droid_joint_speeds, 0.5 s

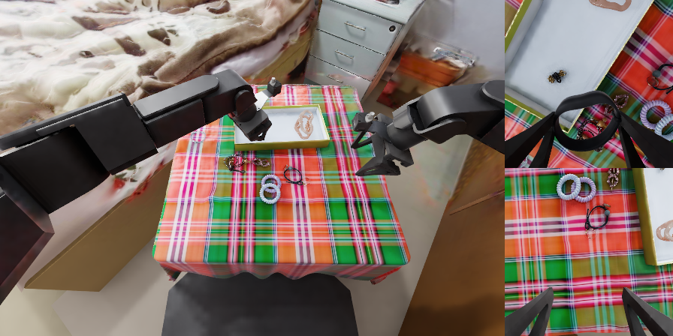R joints -45 53 60 -93 -55 51 53, 491 -216 141, 4 43 -90, 100 -8 1, 71. L joints 53 -18 -71 73 55 -3 -67, 615 20 93, 18 -26 -95, -81 -59 0, 62. Torso joints 160. Base. Camera 217 25 568, 50 0 -86, 0 -100 0

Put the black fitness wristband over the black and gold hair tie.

[0.00, 0.00, 0.00, 0.00, 0.00, 0.00, 0.00, 0.28, 0.04, 0.22, 0.07, -0.43, -0.02, 0.23, 0.09, 0.43, 0.000, 0.000, 0.000, 0.000]
